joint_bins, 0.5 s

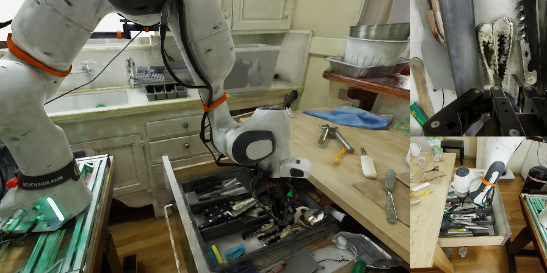R joints -2 43 -12 -115 -17 166 5, 594 -168 -145, 9 -23 -97, 1 97 -23, 19. Camera 269 -535 371, 23 86 -46, 97 -26 -1

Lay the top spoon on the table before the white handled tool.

127 132 128 131 128 129 128 56
